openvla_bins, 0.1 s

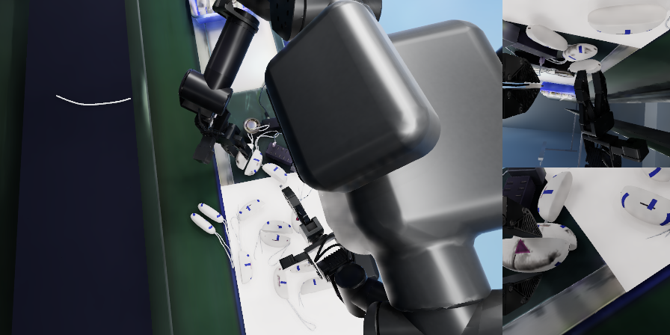R -33 -44 1060, 36 45 82, -85 -19 49, 43. L 111 77 941, -46 -77 44, -15 -42 -89, 6. Camera 1040, 0 -33 -94

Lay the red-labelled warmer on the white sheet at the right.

132 131 122 125 118 108 0 128 128 128 128 128 128 0
